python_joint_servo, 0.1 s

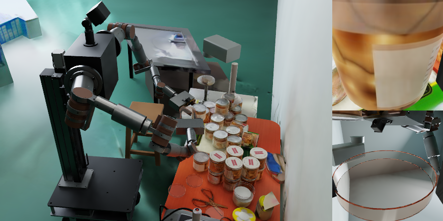R joints -20 66 -26 -68 -146 49 37, 456 -42 257, -13 99 -5, -99 -13 1, 70. L joints -91 -62 149 -106 66 34 -89, 487 141 172, 77 -60 -21, -62 -79 1, 71. Camera 493 -1562 1330, -8 82 -56, 99 10 0
right.servo_j([-0.346, 1.151, -0.459, -1.183, -2.548, 0.854, 0.651])
right.gripper.move(0.070)
left.servo_j([-1.594, -1.085, 2.601, -1.848, 1.158, 0.585, -1.558])
left.gripper.move(0.071)

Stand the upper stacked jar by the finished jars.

right.servo_j([-0.348, 1.144, -0.454, -1.203, -2.543, 0.836, 0.642])
right.gripper.move(0.068)
left.servo_j([-1.685, -1.119, 2.681, -1.829, 1.075, 0.423, -1.463])
left.gripper.move(0.058)
